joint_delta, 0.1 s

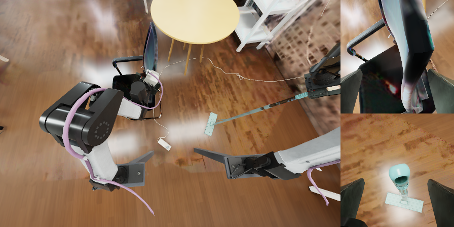R joints -35 125 95 -26 54 53, 348 -697 1021, -19 -85 -50, -97 24 -4, 87. L joints -18 129 48 69 -10 26, 498 193 944, 97 -14 -21, -22 -86 -45, 87. Camera 134 81 1452, 28 -4 -96, -6 -100 2

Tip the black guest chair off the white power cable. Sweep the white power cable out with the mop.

R484523496524491456500 L517551551501529505500
